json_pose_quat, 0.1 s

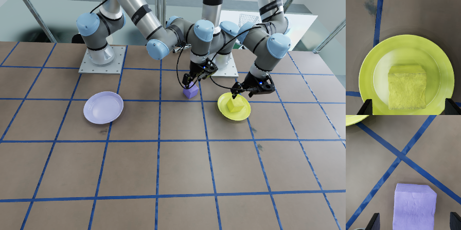R 254 178 85, 1 0 -100, 62 -78 0, 87. L 351 414 108, 0 0 -100, 12 -99 0, 87. Camera 814 22 708, -50 6 -86, 2 100 6
{"right": {"position": [0.254, 0.178, 0.085], "rotation": [0.000, 0.944, 0.331, 0.003], "gripper": 0.087}, "left": {"position": [0.351, 0.414, 0.108], "rotation": [0.000, 0.998, 0.059, 0.002], "gripper": 0.087}}

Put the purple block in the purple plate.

{"right": {"position": [0.253, 0.176, 0.067], "rotation": [0.000, 0.955, 0.297, 0.003], "gripper": 0.088}, "left": {"gripper": 0.088}}
